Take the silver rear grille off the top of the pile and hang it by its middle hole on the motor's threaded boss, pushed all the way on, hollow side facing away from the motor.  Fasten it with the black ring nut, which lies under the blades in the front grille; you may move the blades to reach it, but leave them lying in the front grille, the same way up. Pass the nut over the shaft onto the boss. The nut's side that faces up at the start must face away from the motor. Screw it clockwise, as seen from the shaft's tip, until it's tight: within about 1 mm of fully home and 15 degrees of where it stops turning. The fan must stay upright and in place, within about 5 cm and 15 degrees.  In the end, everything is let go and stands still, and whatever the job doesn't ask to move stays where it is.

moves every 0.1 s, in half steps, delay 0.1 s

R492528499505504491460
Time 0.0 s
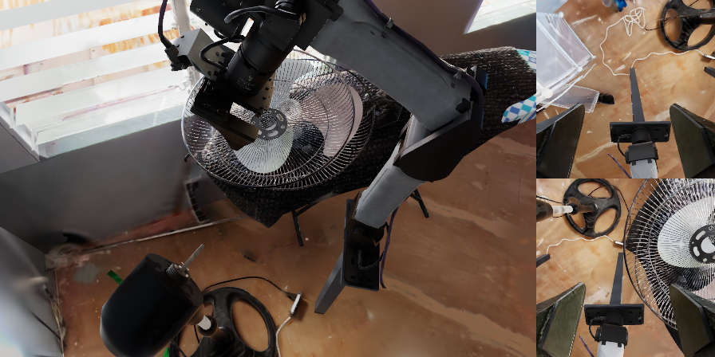C558 R487613346453588510520499598087 L457616170457590507517500598087

R482558499507510481460
R480564499509512480472
R474570504513516480495
R473572508519518481500
R477564508520516483500
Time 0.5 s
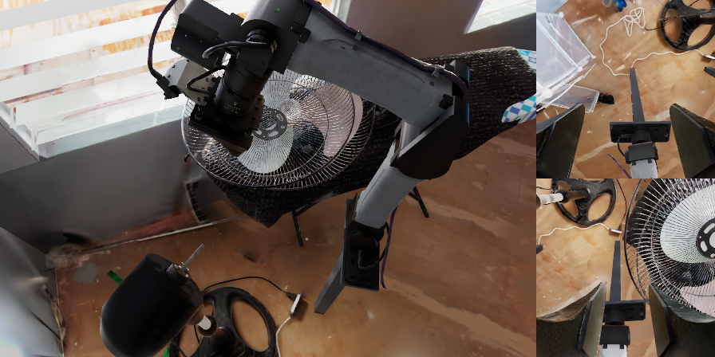C558 R484626344466593515523493597044 L457616170457590507517500598087

R477570508524516482500
R481574507528518484500
R485566506526516486500
R485570508528516488500
R486566512529516490500
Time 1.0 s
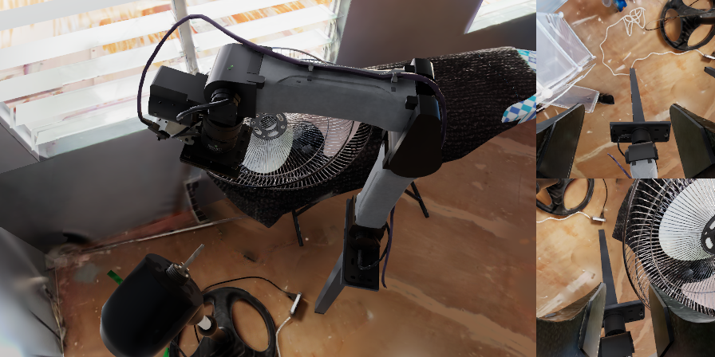C558 R482640342479594528526478594044 L457616170457590507517500598087

R489568510529514490500
R492546511523510494500
R494536515520508497500
R495528517518508499500
R498532516518506497500
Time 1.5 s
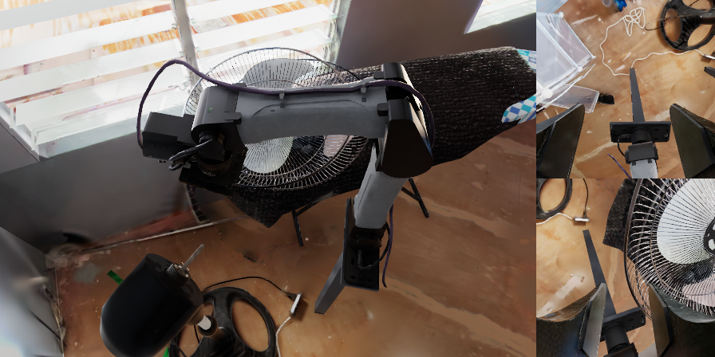C558 R480651343485591539529466590044 L457616170457590507517500598087

R500532512516504496500
R500528512514504496500
R500522510512504496500
R500520510512502496500
R502522510511502494500
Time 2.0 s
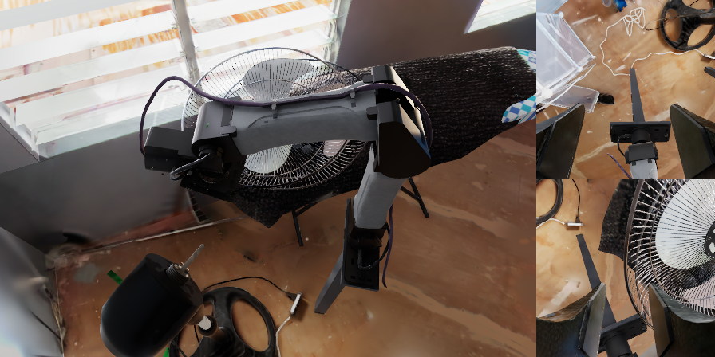C558 R480656344486589543530462588044 L457616170457590507517500598087

R503522510511502494500
R503518510509502495500
R505512507509502495500
R505506507507502495500
R505506505507502495500
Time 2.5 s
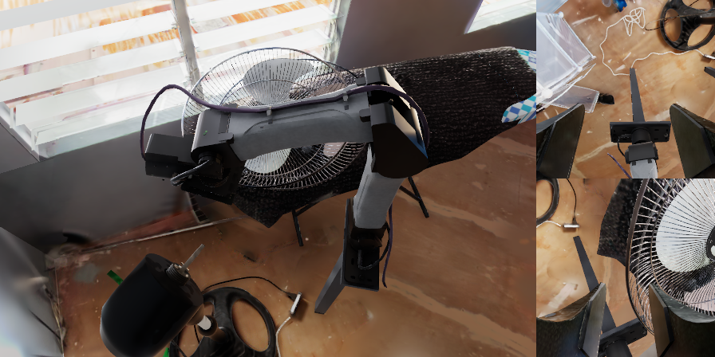C558 R480658344486588545530460587044 L457616170457590507517500598087

R507506505507502495500
R507506505505502495500
R507504505505502495500
R507502503
R505500503
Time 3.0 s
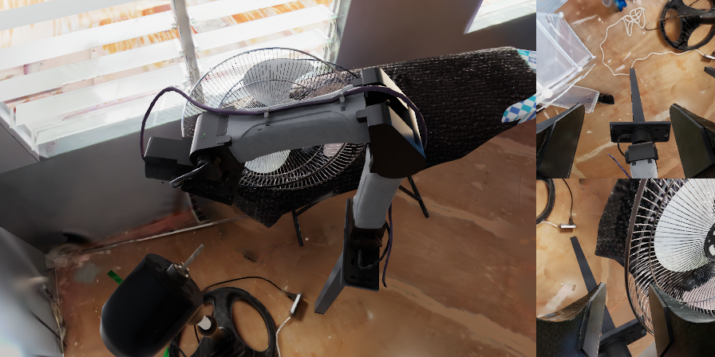C558 R480659345488587548530458585044 L457616170457590507517500598087

R504500501
hold
hold
hold
R500518510
R499534518498502498500
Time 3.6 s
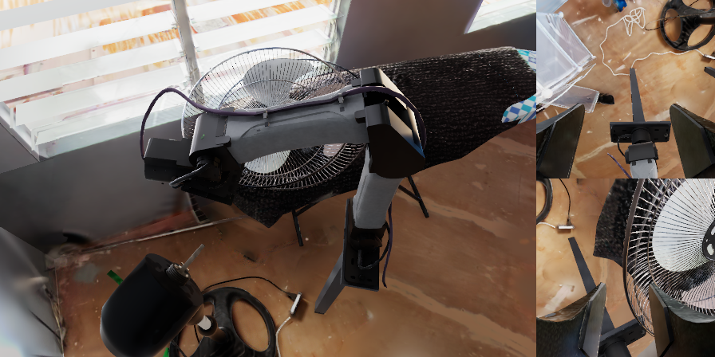C558 R480659345488587548530457585044 L457616170457590507517500598087

R497542523
R490538524
R485528523499500504500
R484522517
R486518514
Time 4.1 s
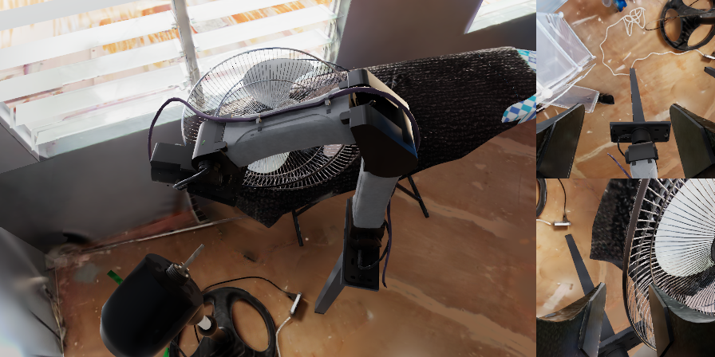C558 R481666348492587549531456584044 L457616170457590507517500598087

R490512512
R490512512
R490514512
R492516511
R494516511
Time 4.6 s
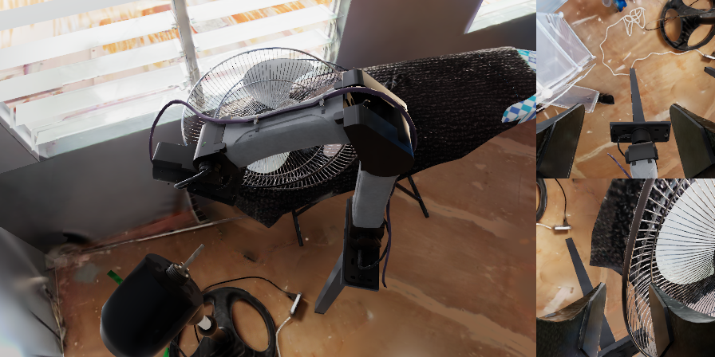C558 R481669350491587549532456584044 L457616170457590507517500598087

R493510507
R493504505
R492502503
R492502503
R494502503496498501460
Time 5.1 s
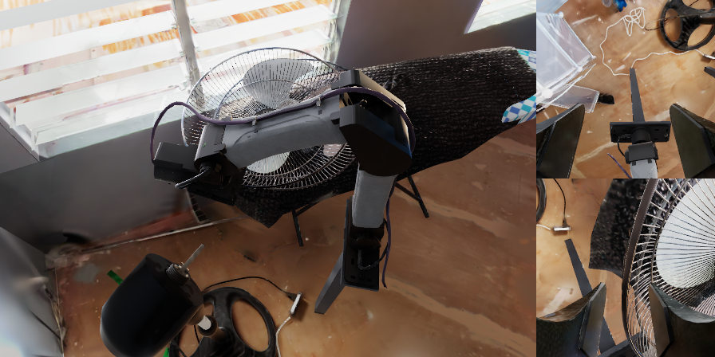C558 R480670351491587549532456584044 L457616170457590507517500598087

R494502503496498501460
R494502501496498501475
R494500499
R494498499
R494498499
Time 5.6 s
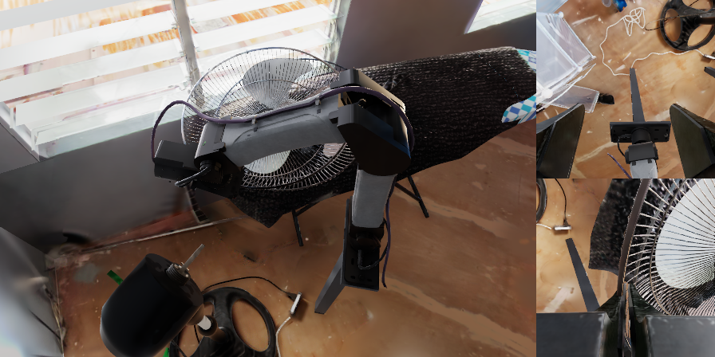C558 R480670351491587548532457584002 L457616170457590507517500598087

R494498499
R494498499
R494498499
R494498499
R494498499
R494498499
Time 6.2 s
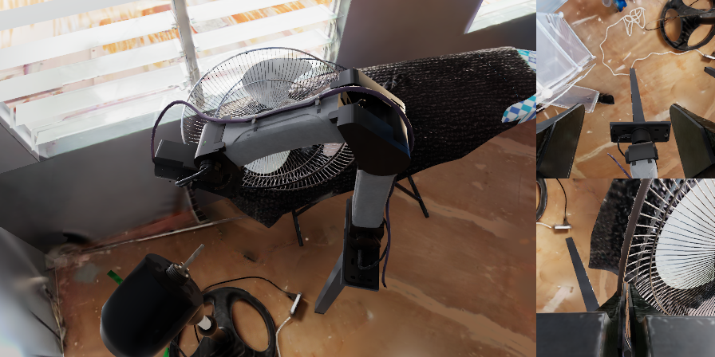C558 R480671351491587548531457585002 L457616170457590507517500598087

R494498499
R494496499
R494496499
R494496499
R496496501
R496496501
R498496500
R498498500
R498498500
hold
R497456492
R494416485
R493386453492500511499
R505378426486500514499
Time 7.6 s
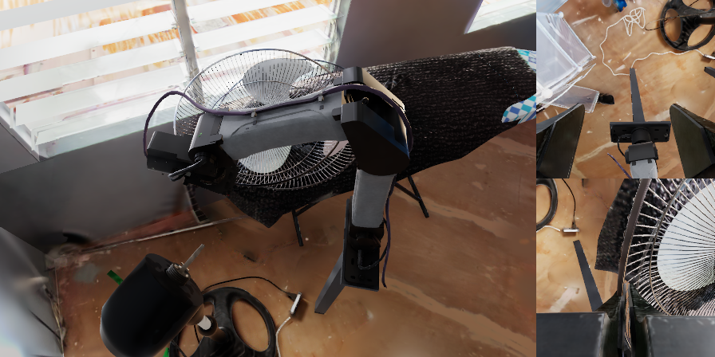C558 R473662348482589542532465588003 L457616170457590507517500598087

R533380412484502513499
R541374411480504515499
R536370416481506519499
R530370418481506521499
R528376417479506519499
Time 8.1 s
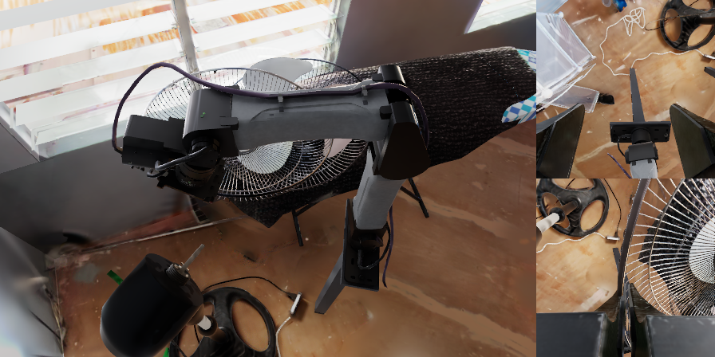C558 R468640326465591523530488595003 L457616170457590507517500598087

R527380415477506520499
R529382415475506522499
R527386415475506522499
R527392411473508522499
R526396409469510523499
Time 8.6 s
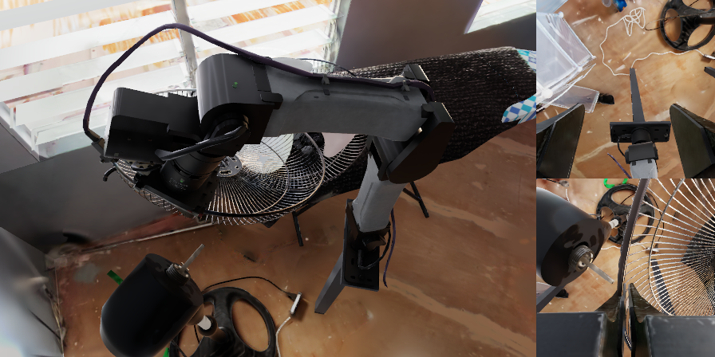C558 R467616304448585502525513596003 L457616170457590507517500598087

R530408404467512521499
R531418400465512520499
R530440420468514513499
R524458446475516510499
R518470471481518509499
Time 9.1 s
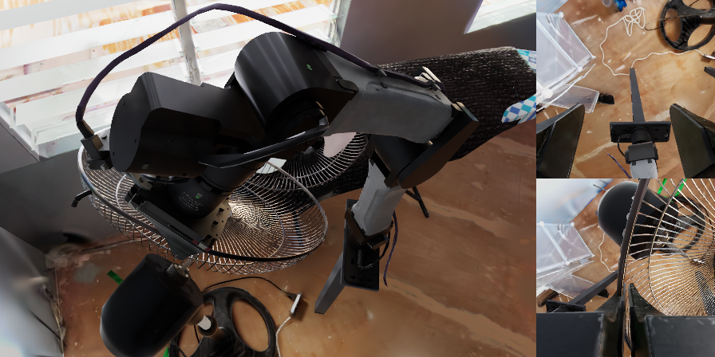C558 R472602283439577484521536591003 L457616170457590507517500598087

R514470484485516510499
R511468490488514512499
R509466495490514514499
R508464499490514516499
R506462499491514518499
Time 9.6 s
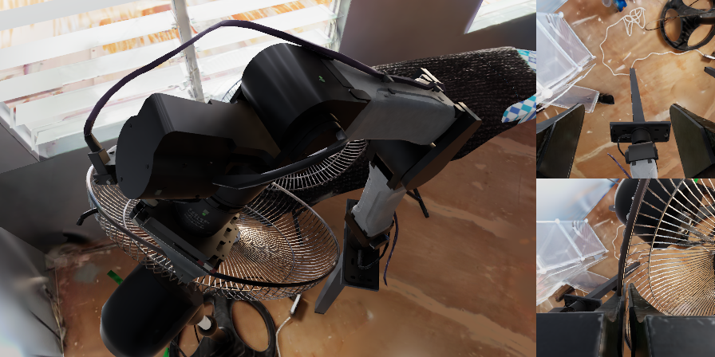C558 R474601278440577480524541588003 L457616170457590507517500598087

R504460501491514520499
R505458503491514520499
R503462508493514517499
R500468514494514515499
R498472516496514515499
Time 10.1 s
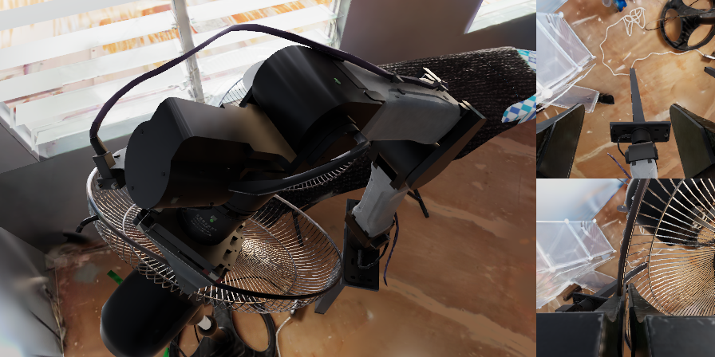C558 R476599275438575478523545586003 L457616170457590507517500598087

R499472518498514514499
R499472518498512514499
R498472516498512514499
R498474516498510514499
R498484510500508510499
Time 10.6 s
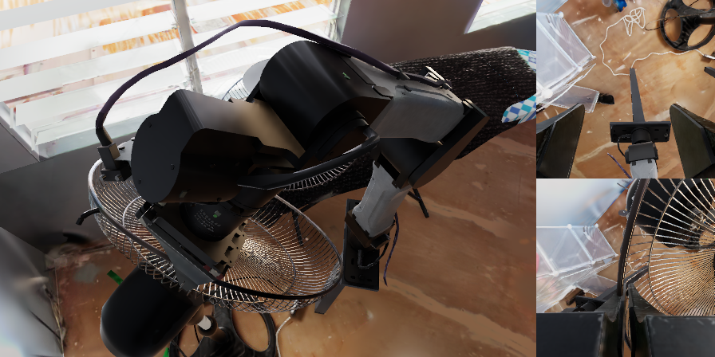C558 R476596277434572480525547585003 L457616170457590507517500598087

R495496505501504504499
R494504499
R493508497
R495508495
R495508495
R495508497
R495508497
R495508497
R495506497
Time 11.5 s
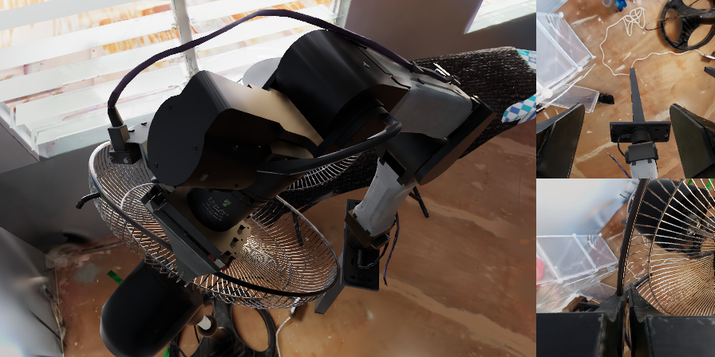C558 R476595278432570481525547584003 L457616170457590507517500598087

R498504498
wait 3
R504498497
R504498497
hold
R491506483500502502499
R481514467
R467520455498504502499
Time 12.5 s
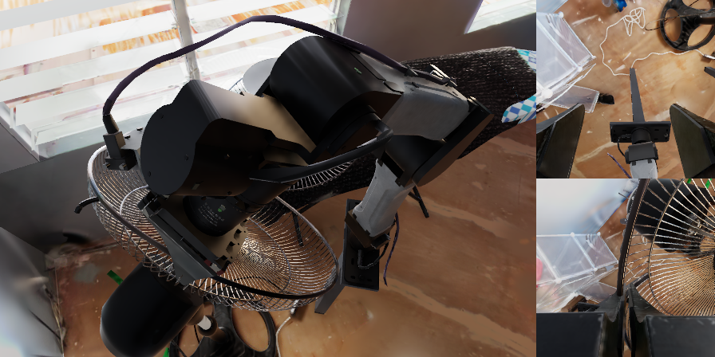C558 R475596276432570480524547585003 L457616170457590507517500598087

R457524456498506502499
R459522468498508502499
R466512477493508509499
R473502482486508516499
R485492494481508521499
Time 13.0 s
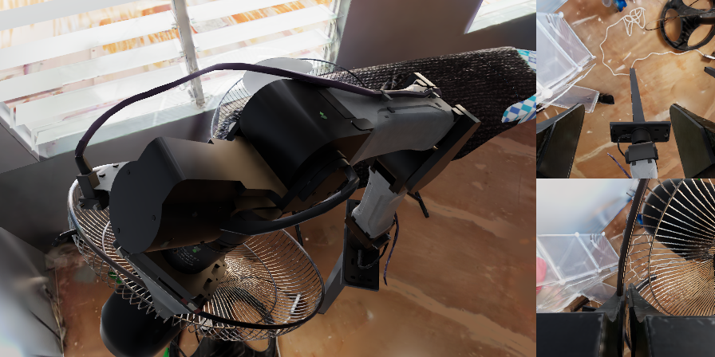C558 R468603268432570479524548584003 L457616170457590507517500598087

R501466506476506526499
R510452513477506524499
R510452513479504521499
R507458509479504519499
R510464511480502517499
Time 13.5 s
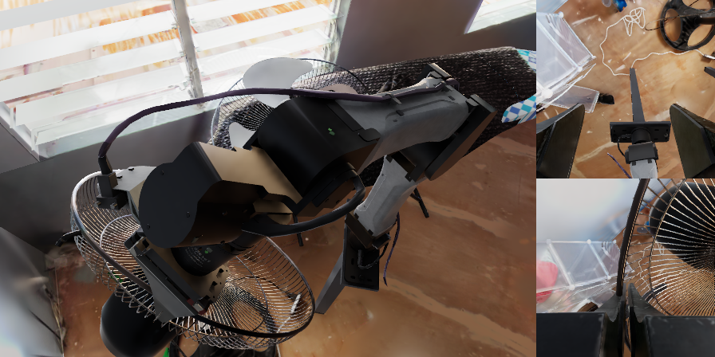C558 R469602268426562475520557580002 L457616170457590507517500598087

R512462514480502517499
R509460509482502515499
R505460505484502515499
R502464500486502512499
R500468500487502510499
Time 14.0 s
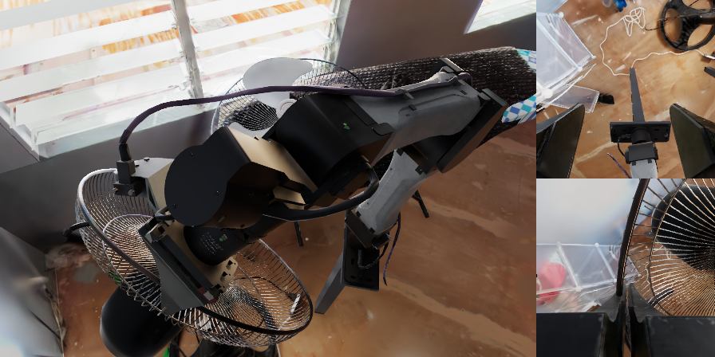C558 R470601270423558473518561577002 L457616170457590507517500598087

R502470502489502508499
R504468501489502508499
R505470503491500507499
R502476502493500507499
R500486500495500505499
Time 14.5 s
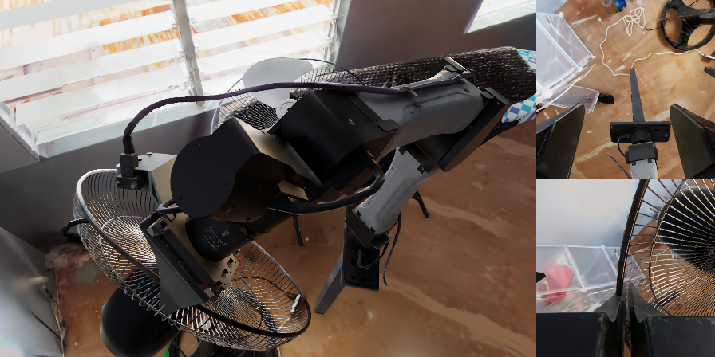C558 R471598270421555471517564575002 L457616170457590507517500598087

R498496498
R498504498
R500506498
R500506500
R500506500
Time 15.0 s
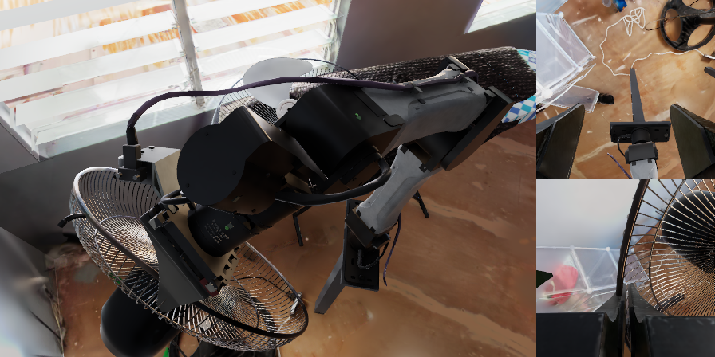C558 R471597270421553470516566574002 L457616170457590507517500598087

R500504500
R500504500
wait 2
R496498499
R491492497498500500499
R487490496
R485494492
R484496486
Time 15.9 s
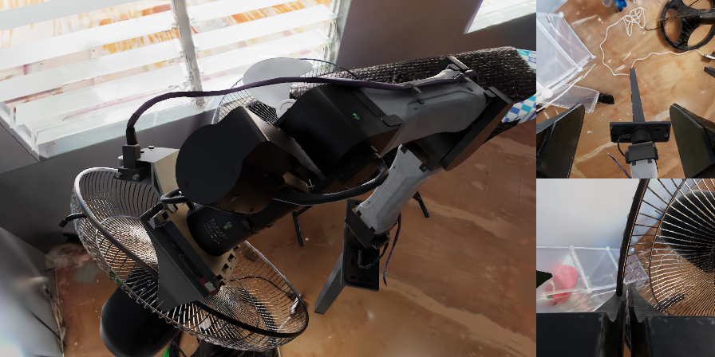C558 R470597271421553470517566574002 L457616170457590507517500598087

R481500483
R481498483
R486502486497500505499
R489506492497500505499
R491510493497500505499
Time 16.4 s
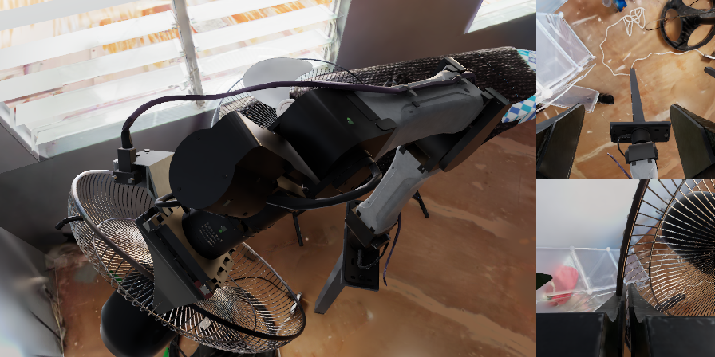C558 R469598269420553470516566573002 L457616170457590507517500598087

R502508500495498507499
R509504507491500509499
R509504507493500507499
R502506502493500507499
R498508498491500505499
